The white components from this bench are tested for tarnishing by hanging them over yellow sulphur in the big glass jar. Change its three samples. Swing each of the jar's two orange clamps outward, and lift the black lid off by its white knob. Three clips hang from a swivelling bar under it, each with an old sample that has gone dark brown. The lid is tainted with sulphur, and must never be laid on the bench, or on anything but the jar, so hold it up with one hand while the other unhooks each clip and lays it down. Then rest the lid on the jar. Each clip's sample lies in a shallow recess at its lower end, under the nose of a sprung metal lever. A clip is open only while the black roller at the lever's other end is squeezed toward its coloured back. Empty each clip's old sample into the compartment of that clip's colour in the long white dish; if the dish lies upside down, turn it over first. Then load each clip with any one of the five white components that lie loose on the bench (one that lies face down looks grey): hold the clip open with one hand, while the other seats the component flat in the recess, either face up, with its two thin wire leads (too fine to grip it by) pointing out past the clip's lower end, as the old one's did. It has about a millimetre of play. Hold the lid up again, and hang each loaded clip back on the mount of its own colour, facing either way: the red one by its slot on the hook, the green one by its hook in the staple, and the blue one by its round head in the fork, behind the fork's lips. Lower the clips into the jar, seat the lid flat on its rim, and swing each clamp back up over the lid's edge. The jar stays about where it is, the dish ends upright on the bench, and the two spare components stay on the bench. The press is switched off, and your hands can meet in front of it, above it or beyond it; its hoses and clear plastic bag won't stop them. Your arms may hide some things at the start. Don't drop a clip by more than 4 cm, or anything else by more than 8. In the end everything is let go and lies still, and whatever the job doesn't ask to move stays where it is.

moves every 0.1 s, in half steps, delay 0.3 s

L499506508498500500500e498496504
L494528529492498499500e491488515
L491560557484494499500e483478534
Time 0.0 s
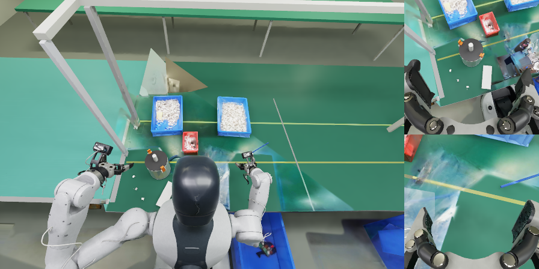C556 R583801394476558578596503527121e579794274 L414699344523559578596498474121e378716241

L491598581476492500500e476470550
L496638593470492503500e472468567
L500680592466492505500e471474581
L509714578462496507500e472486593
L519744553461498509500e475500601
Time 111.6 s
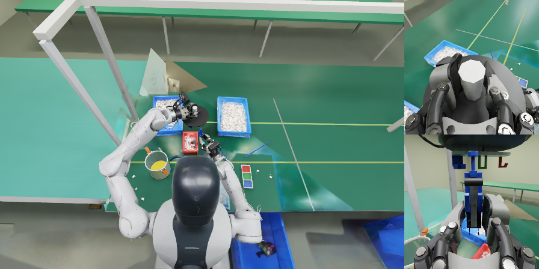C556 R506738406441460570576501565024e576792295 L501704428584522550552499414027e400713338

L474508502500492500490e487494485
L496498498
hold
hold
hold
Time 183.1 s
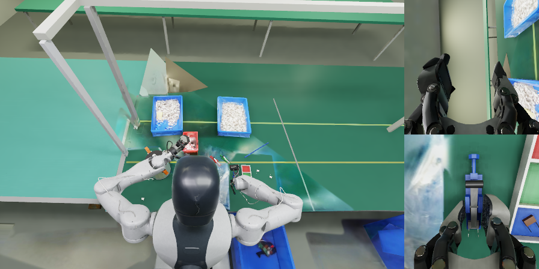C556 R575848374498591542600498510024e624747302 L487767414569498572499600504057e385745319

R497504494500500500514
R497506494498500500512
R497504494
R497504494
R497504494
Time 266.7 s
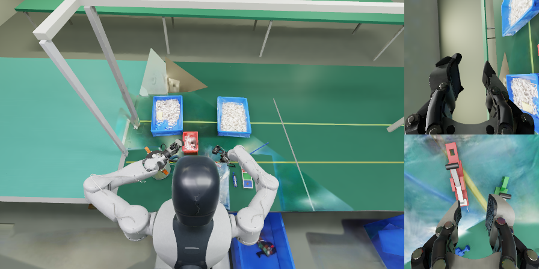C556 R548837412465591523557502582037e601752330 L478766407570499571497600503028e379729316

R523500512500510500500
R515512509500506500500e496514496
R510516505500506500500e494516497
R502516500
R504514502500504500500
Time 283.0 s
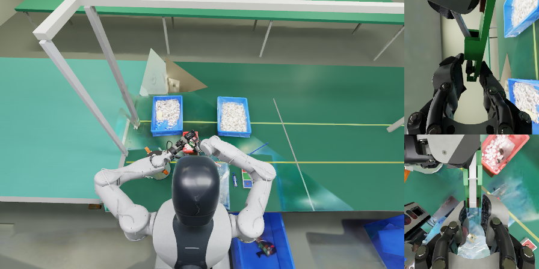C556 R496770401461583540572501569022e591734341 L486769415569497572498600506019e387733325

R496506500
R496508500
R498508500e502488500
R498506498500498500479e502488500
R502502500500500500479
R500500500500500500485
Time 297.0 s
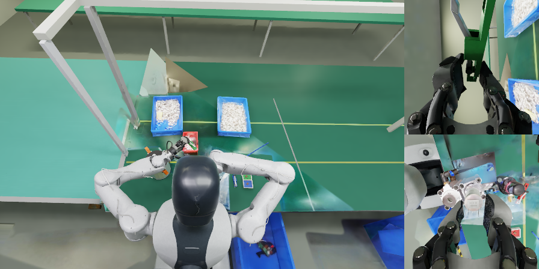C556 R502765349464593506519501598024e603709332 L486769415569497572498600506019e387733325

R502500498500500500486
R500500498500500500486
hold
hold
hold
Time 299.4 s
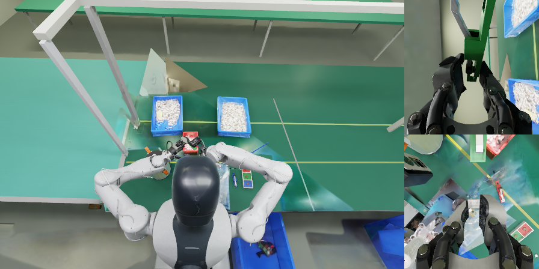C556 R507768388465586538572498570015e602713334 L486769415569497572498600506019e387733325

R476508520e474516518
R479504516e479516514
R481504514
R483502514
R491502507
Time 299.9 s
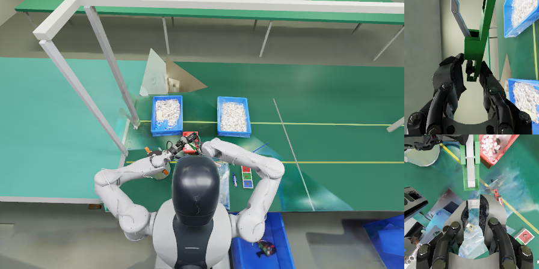C556 R501770397466585540574498567015e595715339 L486769415569497572498600506019e387733325

R490500505
R491500507
R489500509
R489500509
R491500507
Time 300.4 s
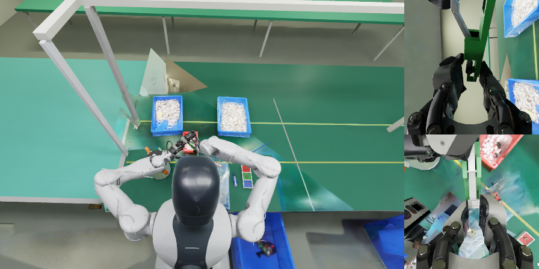C556 R498770399466585540574498567015e592716341 L486769415569497572498600506019e387733325

R494502503
R498502498
R498504498
hold
hold
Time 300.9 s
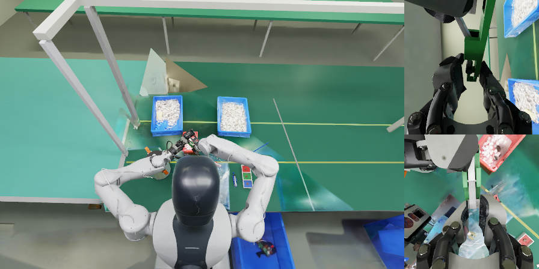C556 R496770401466585540574498567015e589716342 L486769415569497572498600506019e387733325

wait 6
R502502498
R502506498500498500490
R502506498
R502506502
R502506502
R502506502
R502504502
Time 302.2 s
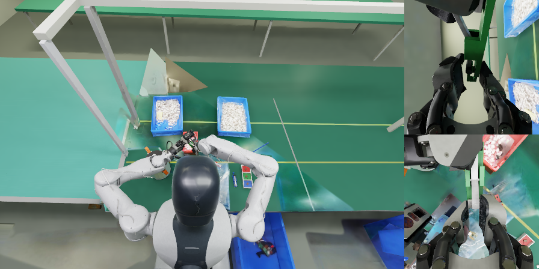C556 R496771401465585539573499568015e589716342 L486769415569497572498600506019e387733325

hold
hold
hold
hold
hold
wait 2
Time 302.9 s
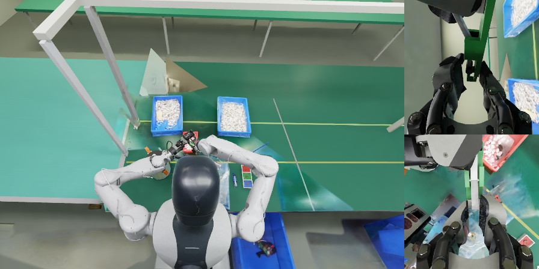C556 R496771401465585539573499568015e589717342 L486769415569498572498600505019e387733325

R502496500
R502494500
R502496500
hold
R500500500
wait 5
R500500500500498500522
R500500500500498500522
R500500502500500500518
hold
hold
hold
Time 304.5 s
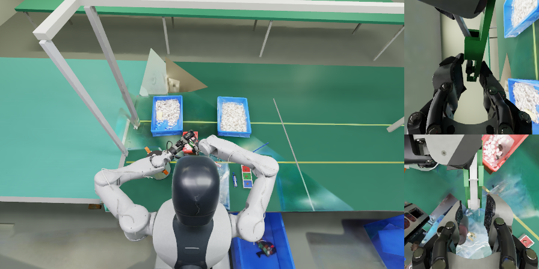C556 R496772401465585539573499569034e590717342 L486769415569497572498600506019e387733325

hold
R492498505502500502500
R487498511504500504500
R487498511
R487498509502498504500
R487496509
R487498509502498504500
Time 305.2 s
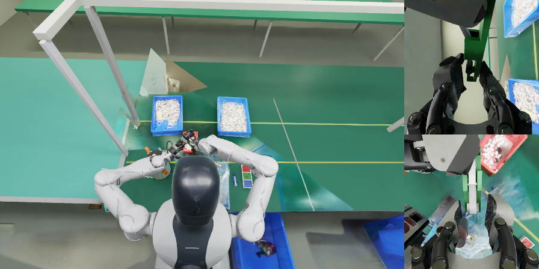C556 R495771402464584540573498568035e589717342 L486769415569497572498600506019e387733325

R487496509
R490498505502498502500
R494498503
hold
hold
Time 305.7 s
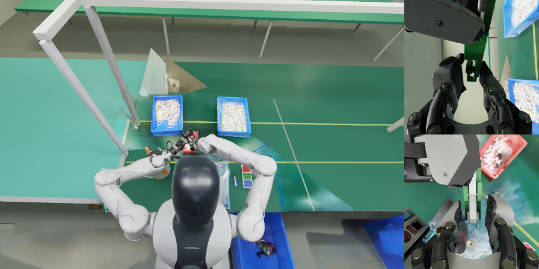C556 R493771405462583541572499569035e588718343 L486769415569497572498600506019e387733325

hold
R494496503
R491494507
R489494509498498502500
R489494509
R491494509
R490496505498498500500
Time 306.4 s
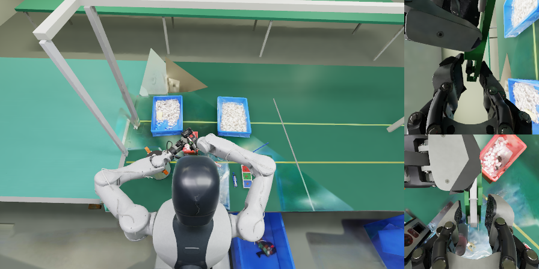C556 R491770406461582541571499570035e587718343 L486769415569497572498600506019e387733325

R494496503
hold
hold
hold
R500500498500500500484
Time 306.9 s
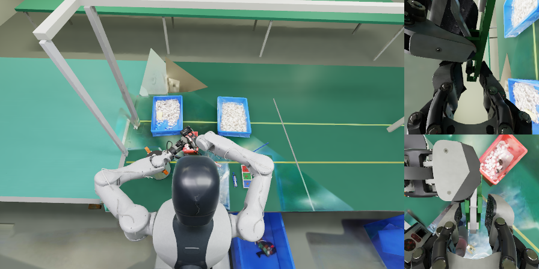C556 R490769408460582540571500571035e585718344 L486769415569497572498600506019e387733325

R500500500500500500484
R500500500500500500489
R500500500500500500495
R500500500500500500495
R500500500500500500495
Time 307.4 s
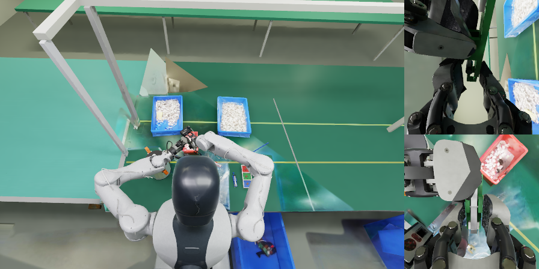C556 R490769407460583540571500571025e585718344 L486769415569497572498600506019e387733325

R500500500500500500476
hold
hold
hold
hold
hold
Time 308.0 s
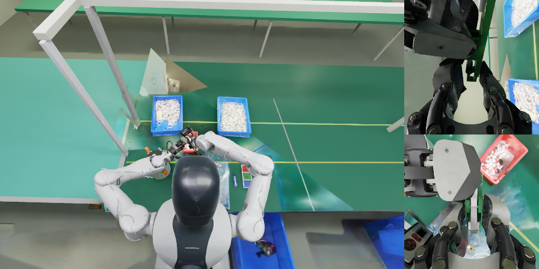C556 R490769407460583540571500571024e585718344 L486769415569497572498600506019e387733325

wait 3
L500496500500500500514
L502492498500500500511
L502488498500500500536
L500490500498498500528
L498494502498498500518
L500494500
hold
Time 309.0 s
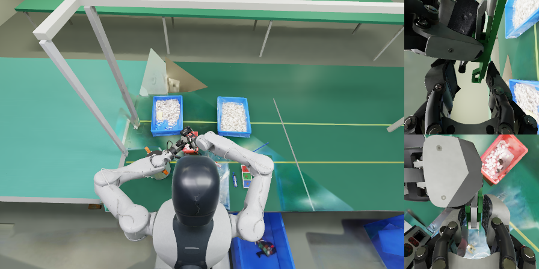C556 R490769407460583540571500571024e585718344 L487767415570497572498600505047e387732325

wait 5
R522498522
R544496542502500502490
R557498553
R549490534511504511490
R537484511522504522490
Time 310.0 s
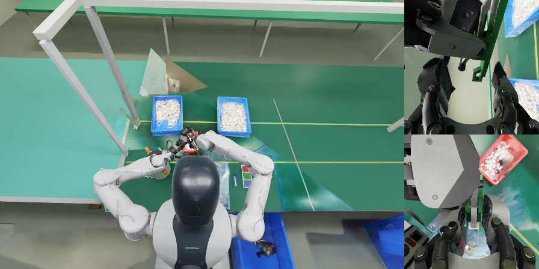C556 R491769409459582539569500572024e586718343 L486767415569498572498600505057e386732325

R536484495526502526490
R535484491526502526490
R535484491526502526490e568548452
R533484491526502526490e562550450
R533486489524504526490
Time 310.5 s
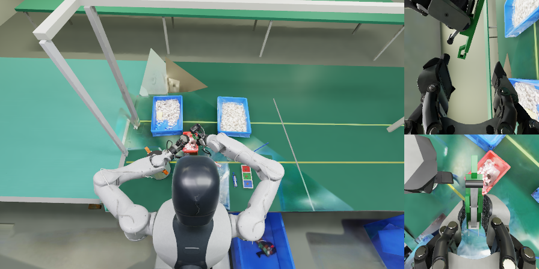C556 R500764415448567552570499571024e599722337 L486766415569498572498600505057e386732325

R533486489524502526490
R533486491526502526490
R535488491524504524490
R533488489524502524490
R533484491526502526490
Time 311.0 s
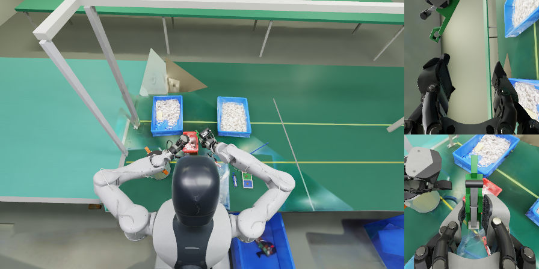C556 R506757413435538566571498570024e612732325 L486766415569498572498600505057e386732325

R533488491526502526490
R531488489524502524490
R531490491524502524490
R531488491526502524490e504536476
R531492491524504524490e500538480
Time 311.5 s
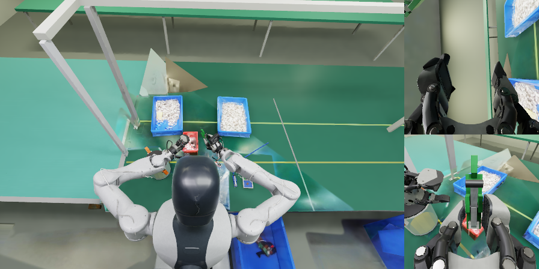C556 R513751410431504572572498569024e619739316 L486766415569498572498600505057e386732325

R531490491524504526490
R529488491526502526490
R528488494526500526490
R514498497513500513490
R504506500
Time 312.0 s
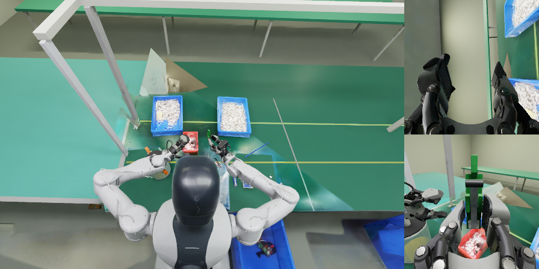C556 R521745407435470570574497567024e619746312 L486766415569498572498600505057e386732325

hold
hold
hold
hold
L484498501498498496500e493498493
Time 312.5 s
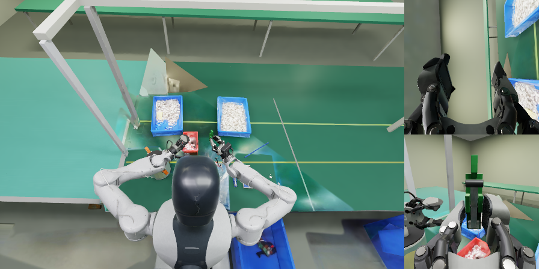C556 R523744407438459567574498567024e618749312 L486766415569498572498600505057e386732324

L443488509491492489500e475496472
L389472516484482477500e455490444
L345456516481474466500e443484419
L320444508485472461500e439478403
L315434498489472461500e447474396
L328430489495472464500e457472401
L362438482500478472500e471474418
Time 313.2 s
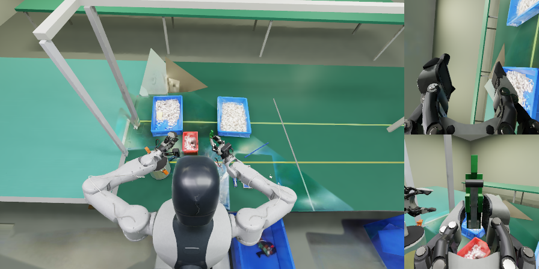C556 R523744407438459567574498567024e618749312 L463759417559494581518598494057e378729313

L414462485500486482500e485482449
L465486493499494494500e494492478
L496498496
hold
hold
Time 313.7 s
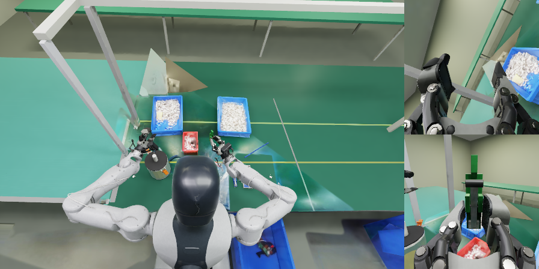C556 R523744407438459567574498567024e618749312 L430745415540485590542590497057e369724294

hold
L500506500498500498500e500502502
L502518498493500493500e500502502
L503536492487502485500e500504500
L507554487478504478500e500504500
L509566483471502472500e500506500
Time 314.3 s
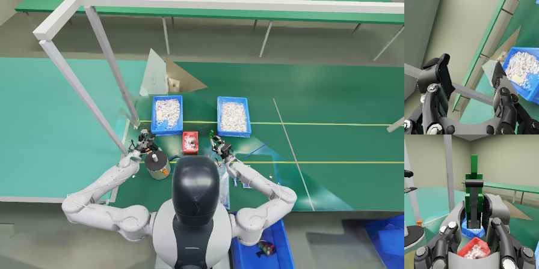C556 R523744407438459567574498567024e618749312 L429745415540485591544590496057e369724293

L510574477469502469500e500506500
L512582473467502463500e500508500
L507586469464498459500e500508500
L507586465464496457500e500508500
L505584463464494457500e500508498
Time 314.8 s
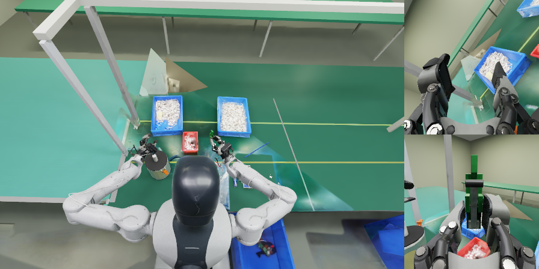C556 R523744407438459567574498567024e618749312 L430758411539495592563574477057e369725293

L501582464464492457500e500508498
L499578462466490459500e500508498
L495574462469488463500e500508498
L495568464473486466500e500508498
L493558466477486470500e500508500
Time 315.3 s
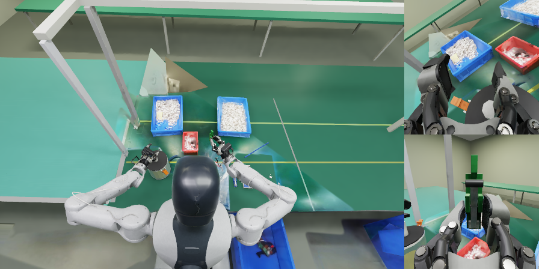C556 R523744407438459567574498567024e618749312 L430778403534509593587534465057e369726293

L493550470480488476500e500506500
L494538478484492483500e500504500
L497524486491494491500e500502500
L499512494e500502500
L502506496
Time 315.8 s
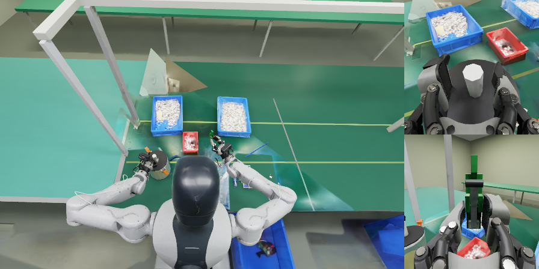C556 R523744407438459567574498567024e618749312 L428791396527520594596502472057e369728292

hold
hold
hold
hold
L502504504
